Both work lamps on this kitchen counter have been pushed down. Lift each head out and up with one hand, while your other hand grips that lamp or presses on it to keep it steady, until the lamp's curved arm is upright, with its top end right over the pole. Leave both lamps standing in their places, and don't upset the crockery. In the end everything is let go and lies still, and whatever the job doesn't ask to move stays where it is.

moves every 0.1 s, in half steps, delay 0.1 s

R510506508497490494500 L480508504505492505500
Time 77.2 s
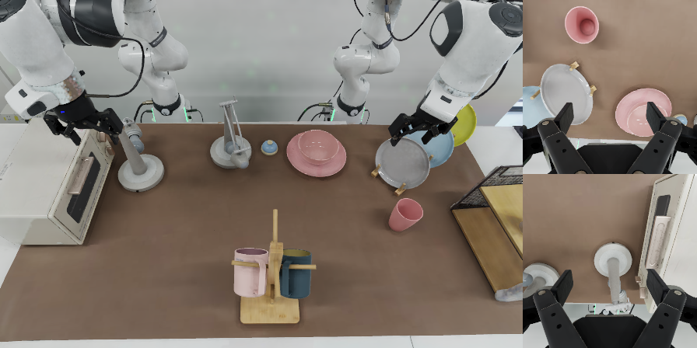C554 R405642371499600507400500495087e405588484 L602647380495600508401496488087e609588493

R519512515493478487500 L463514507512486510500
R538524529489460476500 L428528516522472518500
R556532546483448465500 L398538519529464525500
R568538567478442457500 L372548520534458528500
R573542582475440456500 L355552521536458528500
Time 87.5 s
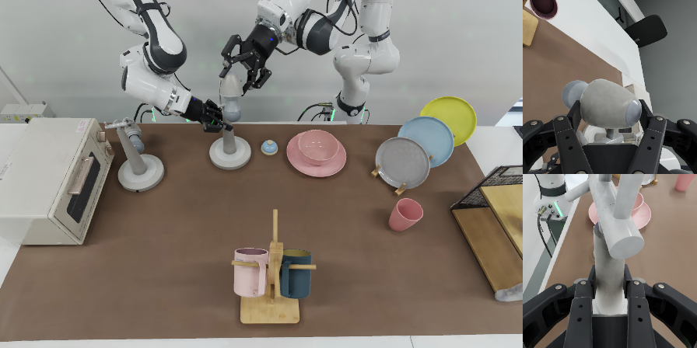C554 R482683432582556507509500400032e385589523 L483620408446540426432427510069e593593537

R507498507 L486436610426490477490
R507498505 L493450591438490483490
R507498503 L496462574449492487490
R504498501 L503470548464492495490
L509476525475494499490
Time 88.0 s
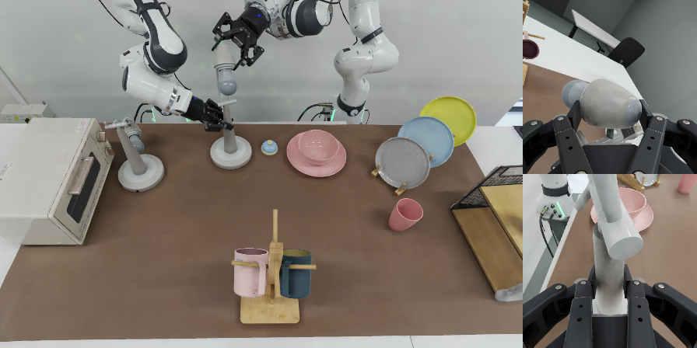C554 R482682433582556508511499401032e385589523 L479614422451522416424441529069e584606557

L510480510484496501490
L511480504488496502490
R501498496 L511482502488496502490
R501498496 L511482502488496502490
R501498496 L511482502488496502490
R501498496 L511482502488496502490
R501498496 L511482502488496502490
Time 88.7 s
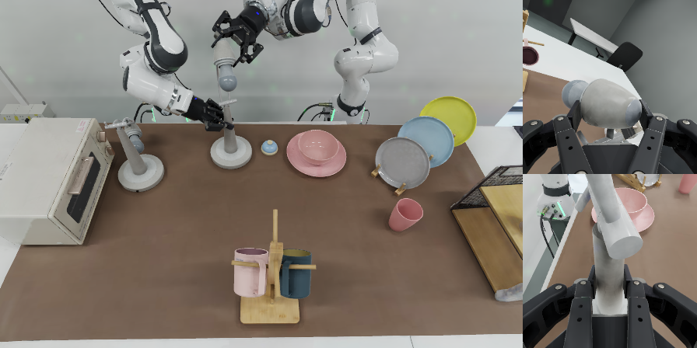C554 R483682433582556509511499401032e385589523 L479613424452519415424443531069e582610562

R501498496 L511482502490496502490
L510482500490496502490
R501498496 L510482500492498501490
R501498496 L510482498494498501490
R501498496 L510482498
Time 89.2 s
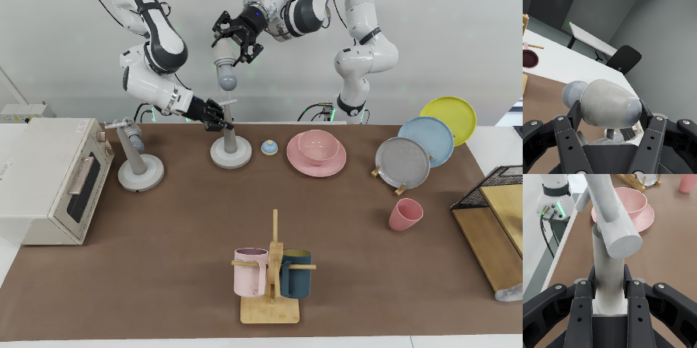C554 R483683433582556509511500401032e385589523 L479613425452516414424444532069e581611563

R501498496 L510482498
R501498496 L510482498
R501498496500502498540 L510482498496498501519
R501496496500502498540 L510482498496498501519
R501496496500502498540 L510482498496498501519
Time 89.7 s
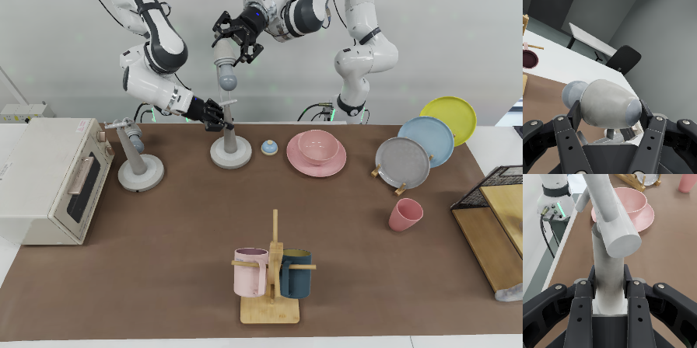C554 R483682433583556508509501400042e385589523 L479613425452516414424444532072e581612563

R498502500498500500540 L506484499496498501515
R497508505498498502532 L496504503
R495512507498496502519 L490522502
R495512507496496503506 L489528498508502499500
R495514507 L489532496510502498500
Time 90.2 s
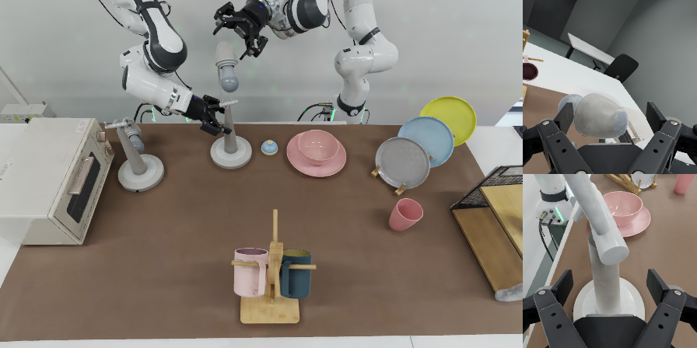C554 R483681432583555507508501400087e385589524 L482607425453511412424445534087e581614565

R471496508 L501528516510502498500
R446480506498496500500 L513522536511502496500
R423464515514496497500 L515520536520506476500
R407452526529498490500 L517522534528512456500
R402446539541500488500 L507524513536520442500
R401450545544502487500 L486530492543528437500
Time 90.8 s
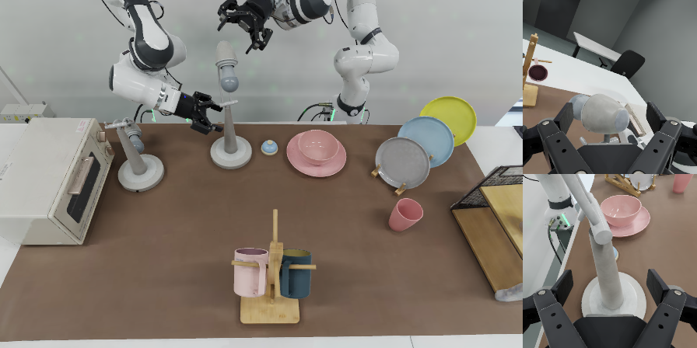C554 R475675431585551512507512401087e384590526 L486605428457518412418452531087e587611565

R397450556548504487500 L456544460552540439500
R390450564553504488500 L434554431556548441500
R376444574555508488500e500528573 L412560403555556449500
R363440583555510488500e506534586 L395566386555562457500
R352440589549514491500 L378572372551566468500
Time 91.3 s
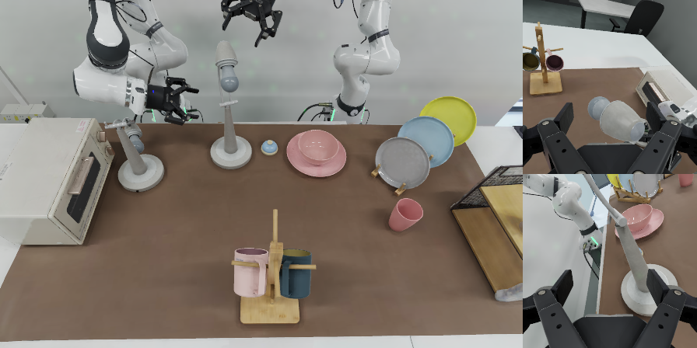C554 R453662439592533523504549413087e383594535 L488601419456552427410476537087e600595543

R349442594545518491500 L367580368547568477500
R347448594539520493500 L353588369541570490500
R347456594535520493500 L344594373536572499500
R346468590531522494500 L334602379528572509500
R347478586530522496500 L329608384523572514500
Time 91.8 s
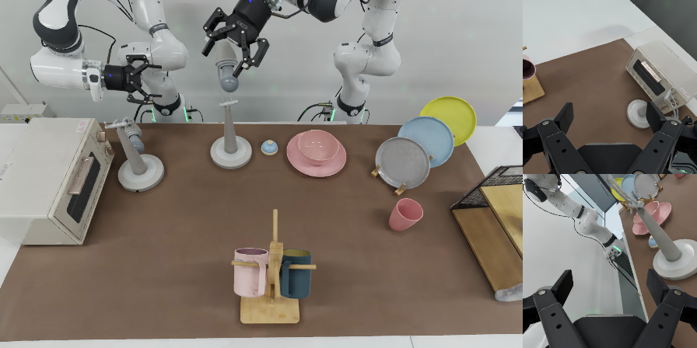C554 R426652451596521518498570429087e386599547 L477605394443565450422476558087e597588507

R353494575524524496500 L326618397516574521500
R358506566522524496500 L323624405513574526500
R367526552518524497500 L321634426508572531500
R372540543515522495500 L323640438503572536500
R381564525513524495500 L324652462500572541500
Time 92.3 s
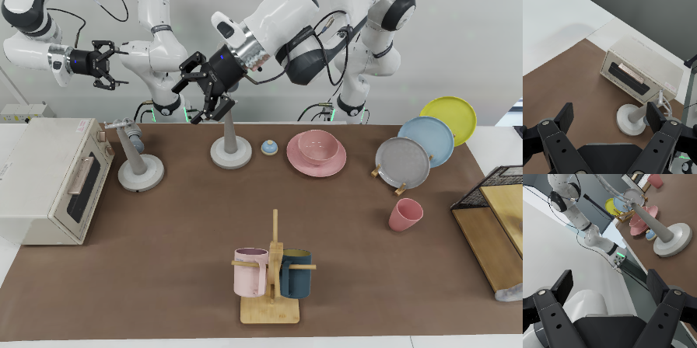C554 R396649462599514499488580441087e389601552 L454619372421558478455471584087e587601472

R388580513511524494500 L329660479496570544500
R404604496505524493500 L337670509492568546500
R419622481499522494500 L343676532489566549500
R442636464495522495500 L355674562489560547500
R461640456493520495500 L367670582488554545500
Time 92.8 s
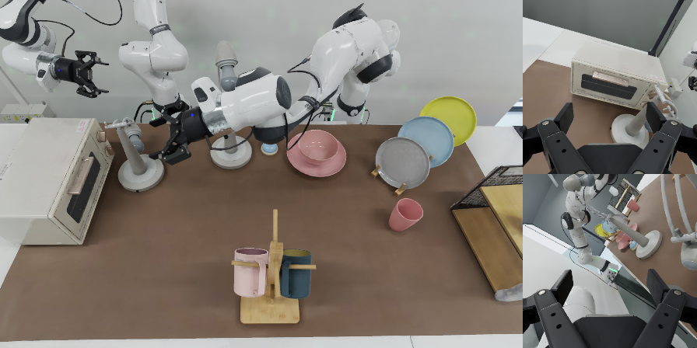C554 R377664459597506477483584448087e381599545 L432642371408540505496479598087e578624451

R486640446489520494500 L380664606490550543500
R502634436484522493500 L391658624490546543500
R524624432480522492500 L406644636491542538500
R542612431475524488500 L419636642491538536500
R550582442473520487500 L437616628495532529500
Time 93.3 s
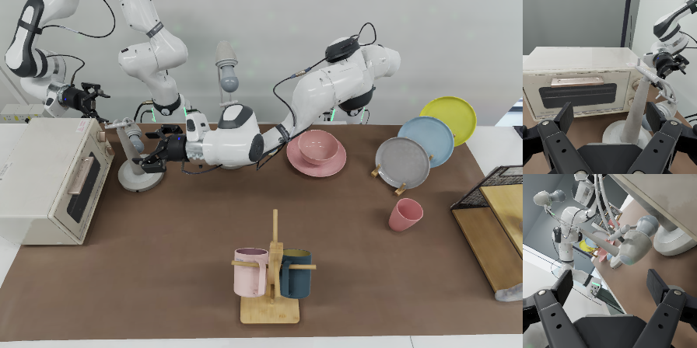C554 R373687449593503463477583450087e368600535 L418661386406526523522494597087e573639444

R552556451473518485500 L451594615499524525500
R539526468475512486500 L465570584506516519500
R527508481478508490500 L475554562509510515500
R519498490481504495500 L480548546512508512500
R515498495484502499500 L483546540514506510500
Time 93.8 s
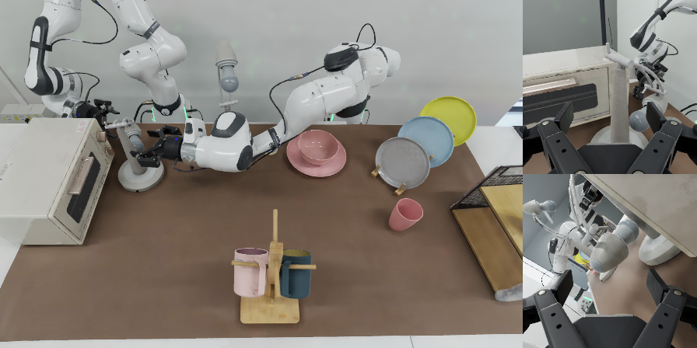C554 R378697442589494455478582446087e358608538 L413668397407521531533504594087e572645443

R516500497486500501500 L483548540514506510500
R516500497486500503500 L481550540514506510500
R516500497486500503500 L482550542514506510500
R516500497486500503500 L482550542514506510500
R516500497486500503500 L482550542514506510500
R516500497486500503500 L482550542514506510500
R516500497490500500500 L482550542514506510500
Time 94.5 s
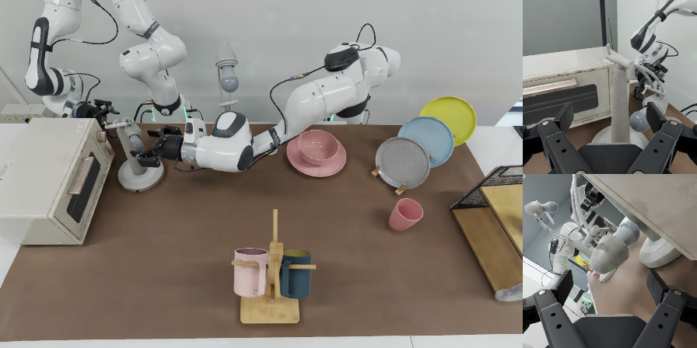C554 R379697442589494455478580444087e357609539 L413668398407520532533504594087e572646442

R512500498492500500500 L482550536512506508500
R508500499 L488542521509504506500
L493530507505500503500
L496516499
L498510498
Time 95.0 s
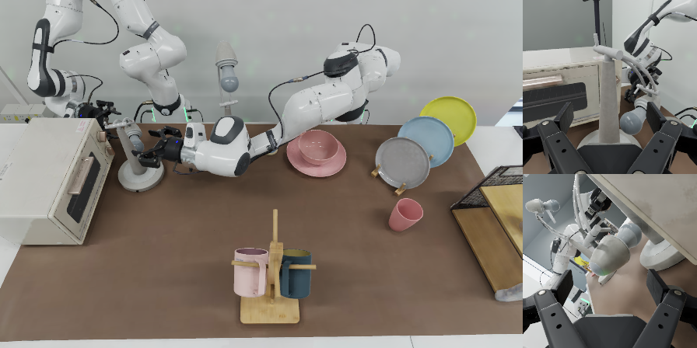C554 R380697441589492455478578442087e357610540 L411673402407515535535500594087e571648442

L498510498
L498512500
R503502504 L498514500
R501502504 L498514500
R501502504 L498514500
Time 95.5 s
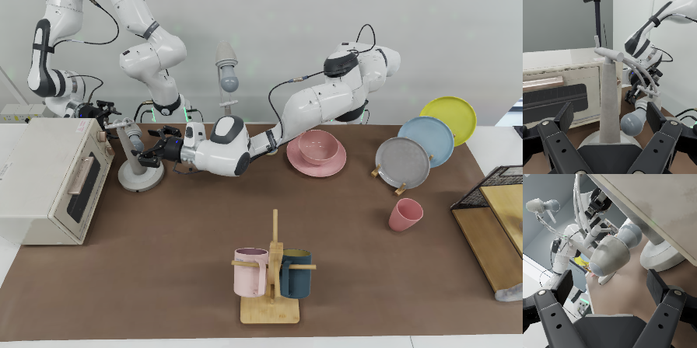C554 R380696441589492455478578441087e356610541 L411673402407515534535500594087e571649442

R501502504 L498514500
R499502504 L498514500
R499502506 L498514500
R499502506 L500510500
R499502506 L500506498
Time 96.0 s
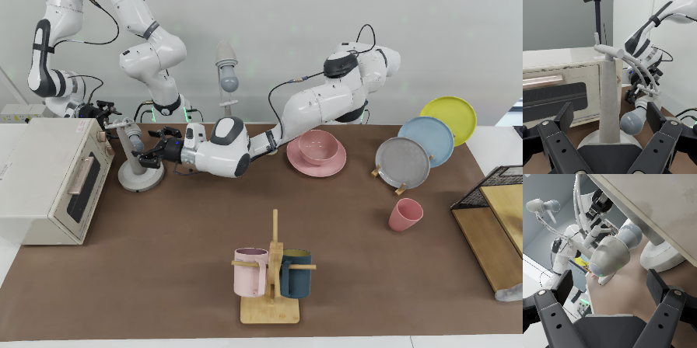C554 R380696441589491455478578441087e356610541 L411674402407515534535500594087e571649441

R499502504 L500500498
R499502504 L500498498
R499500504
R499500504
R517498495 L481500506500500500477
R536498485 L463502511500500500477
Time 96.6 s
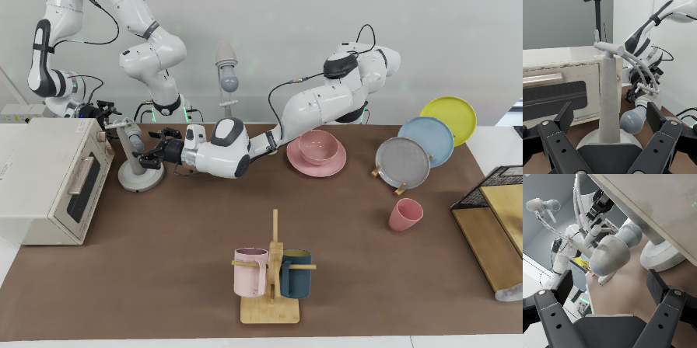C554 R381697441589492455478578441087e356610541 L411675402407515535535500594087e570650442

R554494475 L446506518500500500478
R563490466 L432508519500500500492
R562486462 L428508516
R558488464 L429508511
R545490471 L442506505
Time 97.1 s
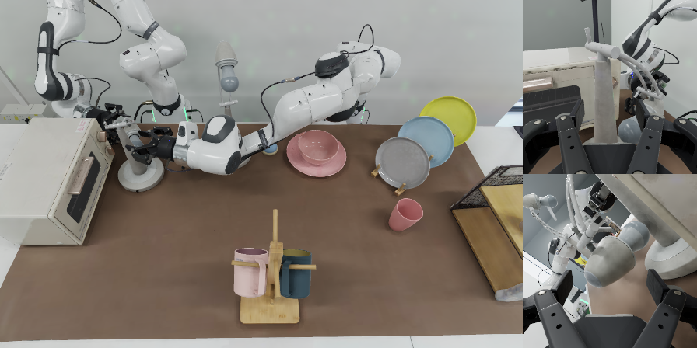C554 R390696437590492457478578441087e356610540 L404676407407514535536501593064e565652445

R534490475 L455504500
R519492482 L473502495
R508494486 L484502493
R502494489 L492502491
R498494490 L495502493
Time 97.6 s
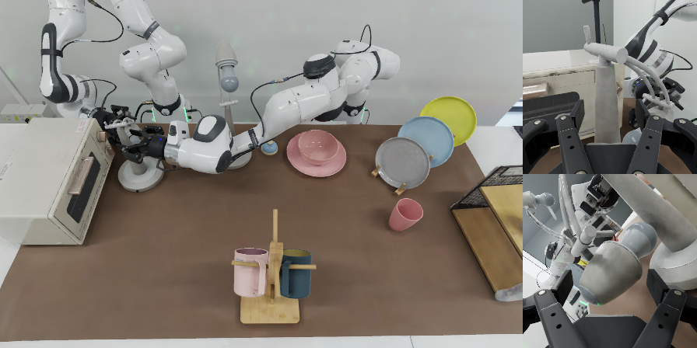C554 R396696435590492457479577440087e356609539 L397676408407513534534501594064e557656450

R498494490 L495502497501502494500
R498494490 L494502499501502494500
R500494490 L494502501501502494500
R500494490 L494502501501502494500
R501496494 L494502501501502494500
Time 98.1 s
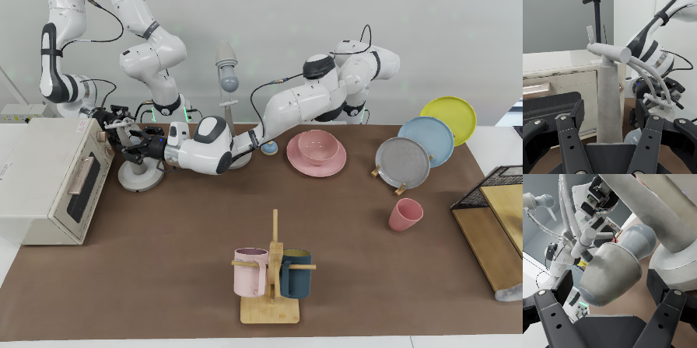C554 R395696435590492456478578441087e357609539 L397676407407512534534501594064e557657450

R501498496 L494502501501502494500
R501498496 L494502501501502494500
R501498496 L494502499
R501498496 L495502497
R501498496 L497502496
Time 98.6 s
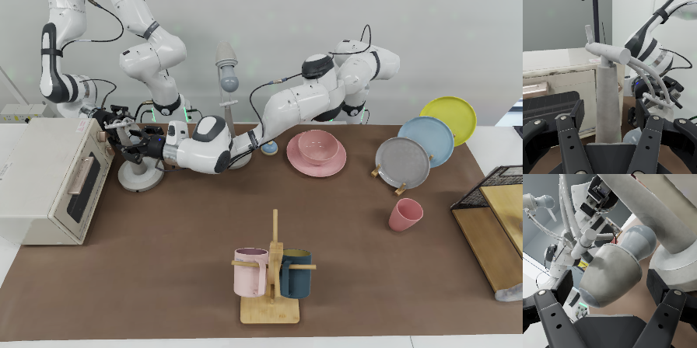C554 R395695434589491456478578441087e357609539 L397676408407514535535501594064e556657451

hold
hold
hold
hold
hold
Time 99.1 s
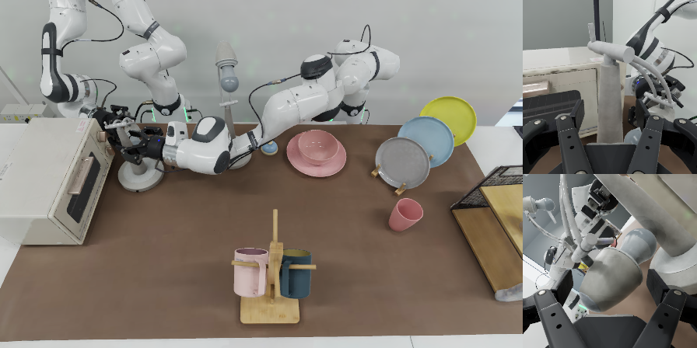C554 R396695434589491455478578441087e357609539 L397677407407515535535500594064e555658451

hold
hold
R500502502502498502460 L498498500500500500460
R500502502502498502460 L500498500500500500460
R500502502502498500460 L500498500500500500460
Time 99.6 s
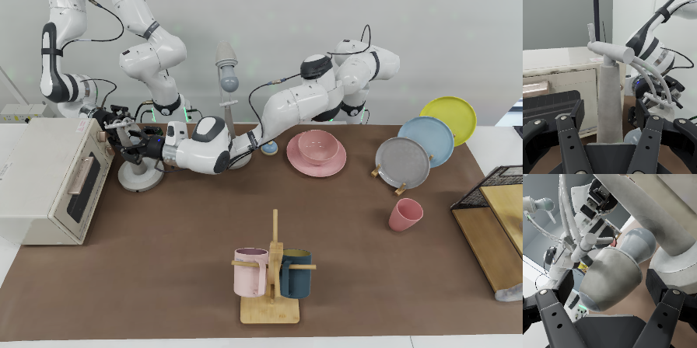C554 R395695434589491455478578441077e357609539 L397677408407515535535500594057e555658451

R500500502500500500460 L500500500500500500460
R500498502500498500460 L500500500500500500464
R500498502500498500460 L500500500500500500471
R498492511506498501460 L500500500500500500471
R495484519515498503490 L500500500500500500471
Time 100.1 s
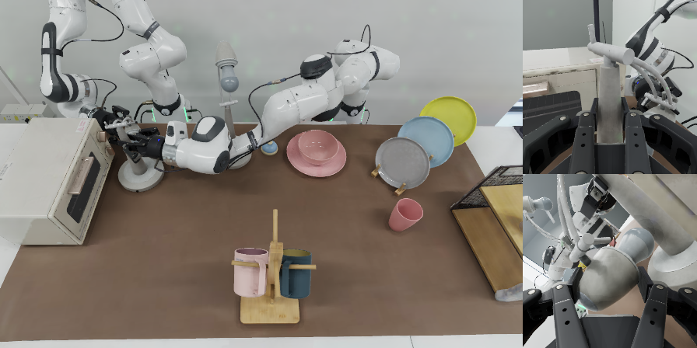C554 R395695434589492455477578442067e360607539 L397677408408515535535500594028e555658451

R491474530523498506490e589430477
R489464539532500506490
R488460543534500506490
R487458541534500506490 L500502498
R485454541534500506490
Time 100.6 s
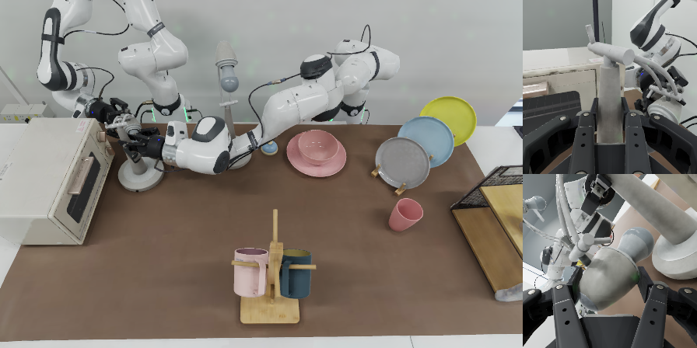C554 R395691438589503455473584452067e373599538 L397676408408515536536500593028e555658451

R485450539536500505490
R482436546544500506490
R481422550551500509490 L499500496
R482400554559500511490
R482382556566502514490
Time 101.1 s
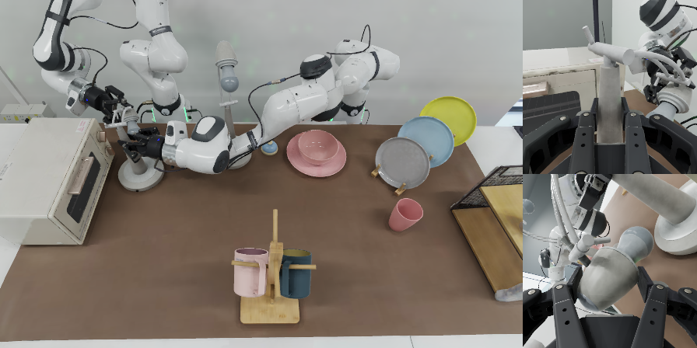C554 R392684445588521458467591476067e395595542 L396676408408515535536500593028e555658452

R483364552570502517490
R486354545573502521490
R492348532575502520490e566526534 L502502500
R494346522575502522490e538508507
R498346509575500522490 L501502504
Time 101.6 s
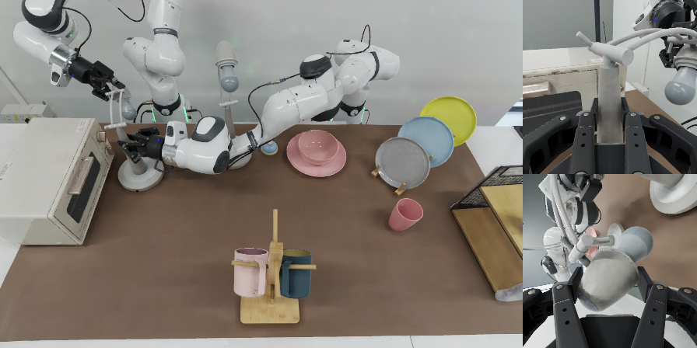C554 R391663450584547473456588518067e411598550 L397676407407515535535499594028e555658452

R500346498575500522490 L499504506
R501348485575498520490 L500504508
R501352473575496520490 L500504508
R502356459575496520490 L498504509
R504360446577494520490 L498504509
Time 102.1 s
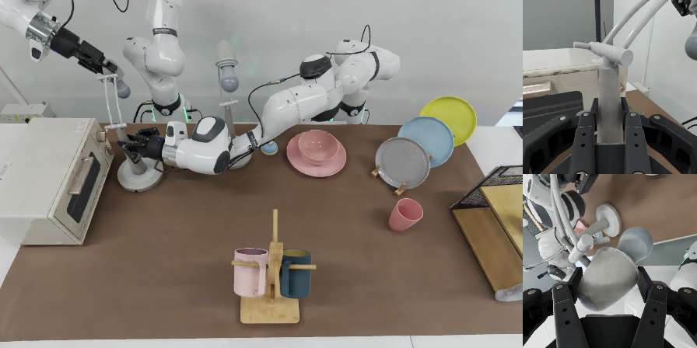C554 R393643448577564495448567552067e412594542 L397676407407515535535499594028e555658452

R508368435577494520490 L498504511
R512374424575494520490 L498504511
R515386416573494521490 L498504511
R518396411571496521490 L498504513
R519408405569496520490 L498506513
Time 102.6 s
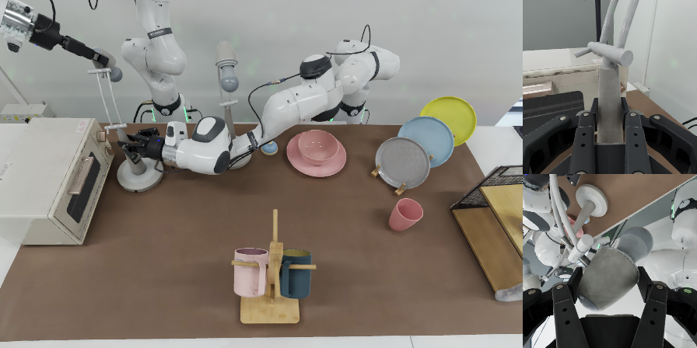C554 R396624435568567529441528576067e402586513 L397676406407515534535499594028e555658452

R518418403567496520490 L497506515
R519432407561498521490 L497506515
R517444409557498520490 L497506515
R514456424542498518490 L497506515
R511466439532496516490 L497506515
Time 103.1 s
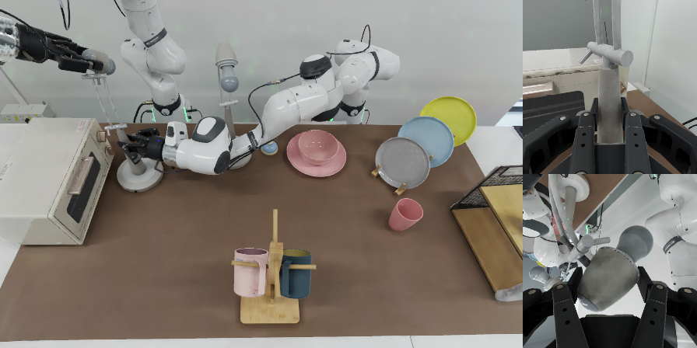C554 R400615420563556554439493579067e395589486 L397676406407515534534499594028e555658452

R507474460519498515490 L497506517
R503480475509498513490 L497506519
R501482485502500512490 L497506519
R502484491498500511490 L499506518
R502484491498502511490 L499506518
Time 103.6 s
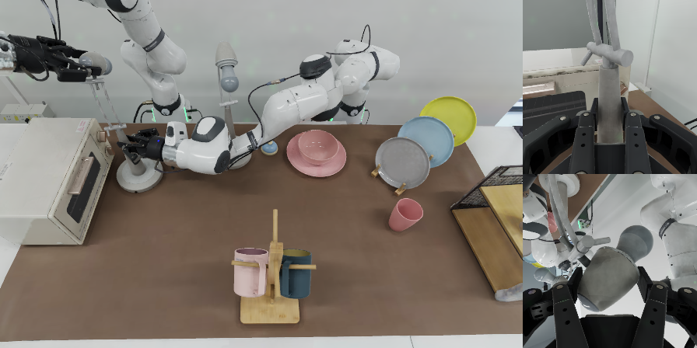C554 R401614416561552560438485577066e392592475 L397676406407515533534500594028e555658452

R503484493498502511490 L499506518
R503484493498502511490 L499506518
R503484493498502511490 L499506518
R503484493498502511490 L499506518
R503484493498502511490 L499506518
R503484493498502509490 L499506518
R501484496498502509490 L499506518
R500486498497500505490 L499506518
R498486502 L498506521
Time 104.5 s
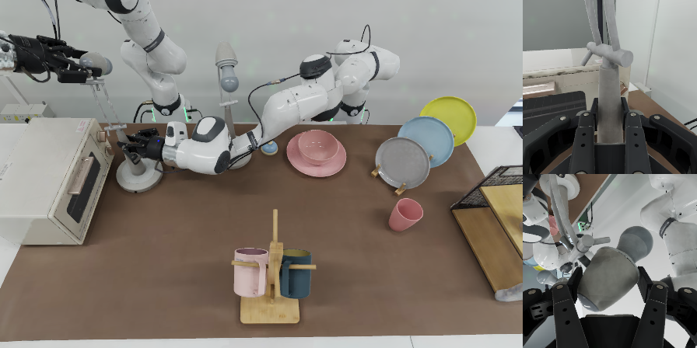C554 R401614414560553560439482577067e393593474 L397676406407515533534500594028e555658452

R496486503 L498506521
R497486505 L498506521
R497486505 L498506521
R497486505 L498506521
R497486505 L498506521
R497486505 L498506521
R497486505 L498506521
R495486505496500501521 L498506521500504500540
R495486505496500501521 L498506521500504500540
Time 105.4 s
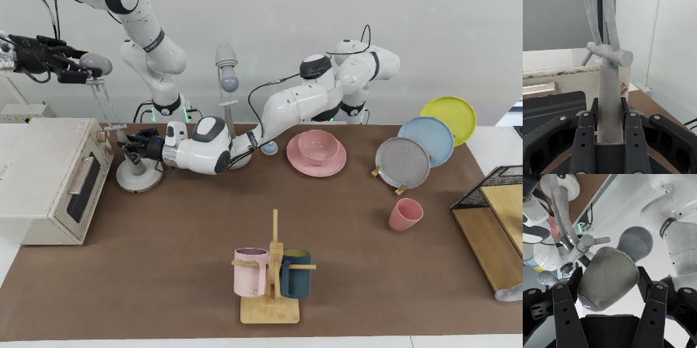C554 R401614414560553560439482577066e393593473 L397676406407515533534500594028e555658452

R495486505496500501521 L498506521500504500540
R495488507496500501514 L499502515498502500540
R496494509 L503494495498500502540
R496500509 L506490487498498502528
R494502511 L507488484498498502516
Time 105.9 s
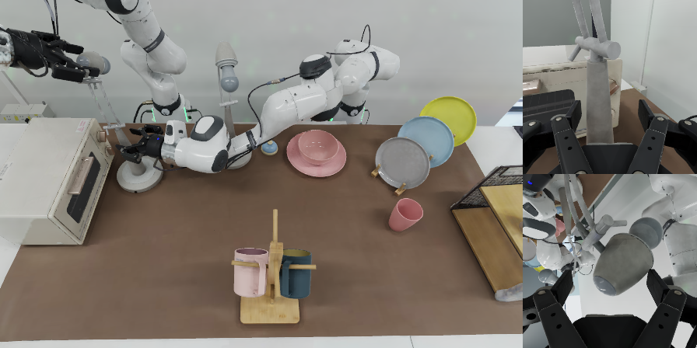C554 R402612413559556558438484577087e393593473 L396678410408515536536499593083e555658452

R492504512 L507488484
R482494499 L526486477
R470484489 L545482469
R452468474 L574478460
R438458463506502501500 L597472455
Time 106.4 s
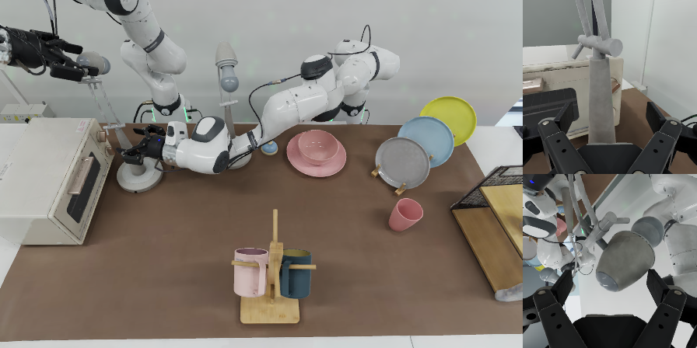C554 R402610412559557557438486577087e392594471 L397678409408515536536499593087e557658450

R433462460508502500500 L600468461
R432472462509500502500 L594470468
R442492474507498505500 L566478483
R453504489505498507500 L540484495
R467510500505498507500 L520488500
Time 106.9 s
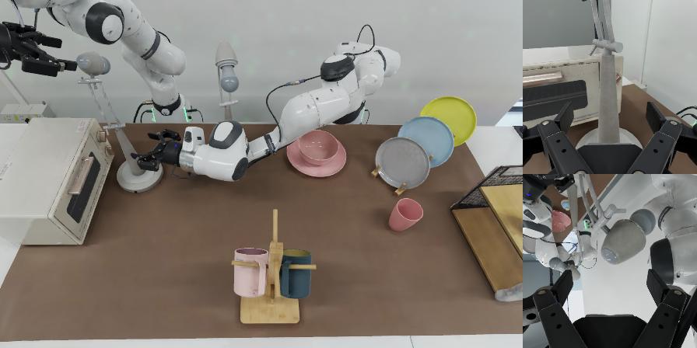C554 R395603405561555557439486578087e383605457 L411676402408515536537500593087e570652442

R479502508505498505500 L510486500
R484496513 L509486494
R485494515 L510484490
R484496513 L512482486
R482498514506502499500 L512482486500494502500
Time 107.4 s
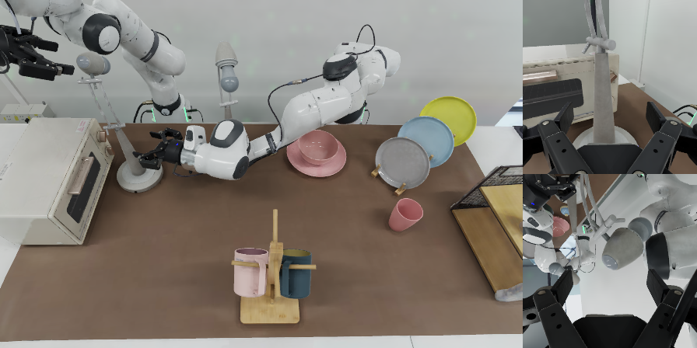C554 R394604404558557558438485577087e381609453 L411676404408516537538500593087e571651441

R482498514508502499500 L512482486500494502500
R482498514508502499500 L512482486
R482498514508502499500 L514482487
R482498514508502499500 L513482485
R482500514508502499500 L513482485
R488496514502502500500 L513482485
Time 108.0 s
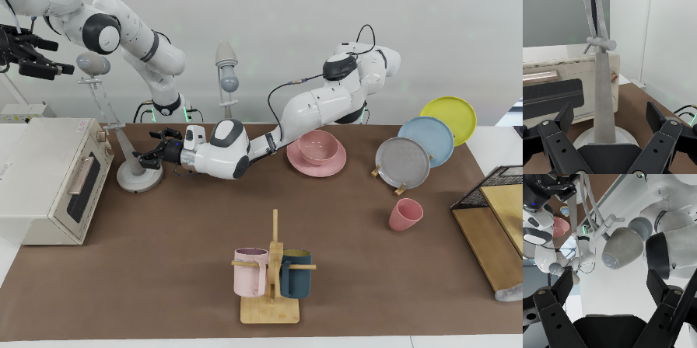C554 R394604404558557558438485577087e381609453 L411676404408516537537500593087e571650441

R497494515498502500500 L513482485
R507490515493500503500 L513482485
R516486517487500505500 L514486489
R519486517487500505500 L511492494
R518488519489502504500 L508498499
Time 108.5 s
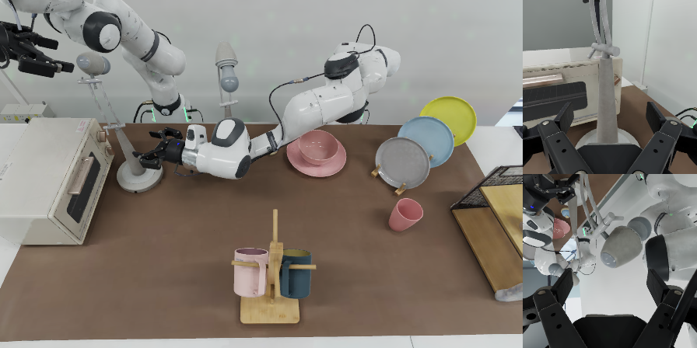C554 R395602405557561556438487578087e382608455 L412674402407514535535500594087e572649441

R510492519494502501500
R501500516 L500504500
R494504513
R492508510
R492510510
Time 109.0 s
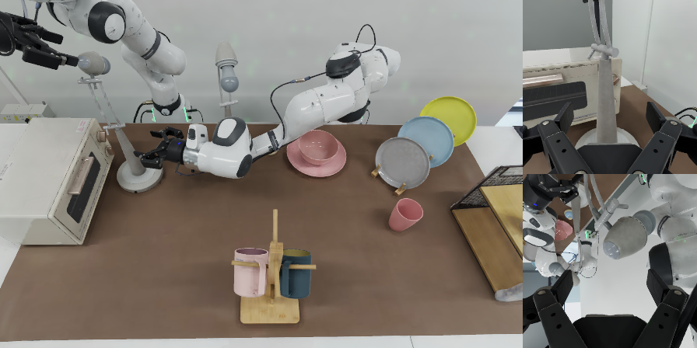C554 R397600406556563554439488578087e384604458 L413674402407515535535500594087e573648441

R492508510
R492506510
R492506510
R492506510
R492506510
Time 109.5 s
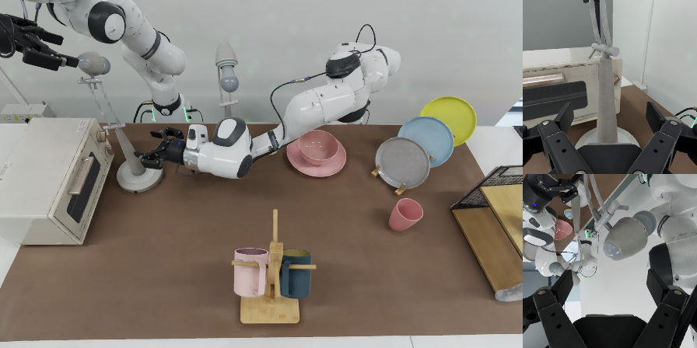C554 R397601406556562554439488578087e384604458 L413674402407514535535500594087e573649441

R492506510
R492506510
R494504511
R498502509
R499504506
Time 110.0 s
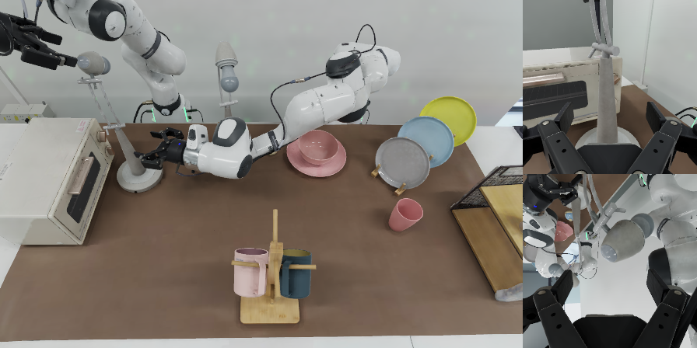C554 R396601407556564553439489578087e385603459 L413674402407515535535500594087e573648441

R500506502
R500510500
R500510498
R500510498
R500510498
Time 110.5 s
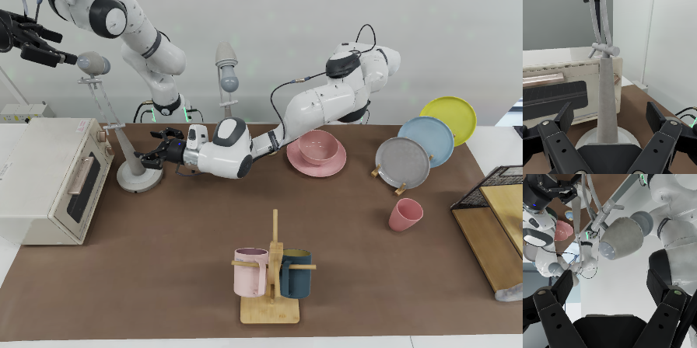C554 R396600407556564552439489579087e385602460 L413674402407515535535500594087e573648441

R500510498
R500510498
R498508500
R498508500
R498508500
R498508500
R498508500
R500508500
R500506500
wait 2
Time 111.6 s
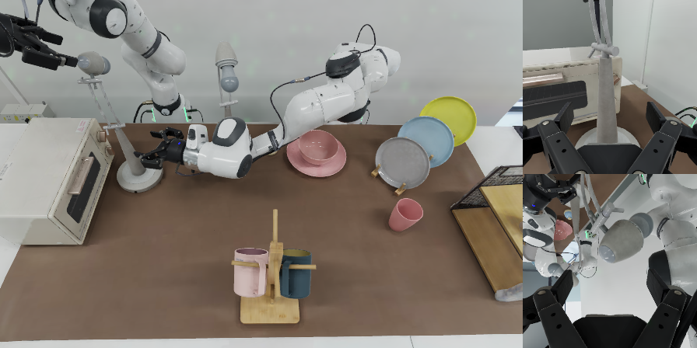C554 R396602407557562554439488578087e386602460 L413674402407515535535500594087e573648441

hold
hold
hold
hold
hold
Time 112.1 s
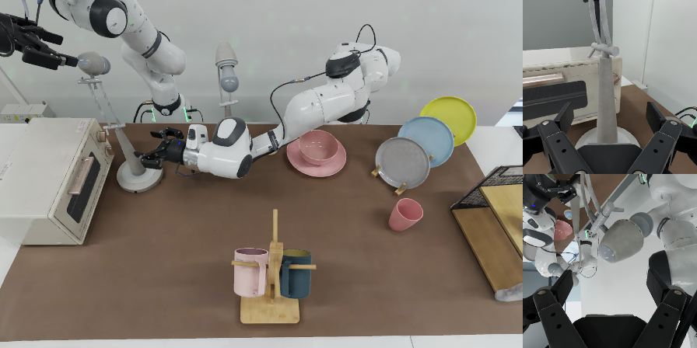C554 R396601407557563553439488578087e386602461 L413674402407515535535500594087e573648441

done
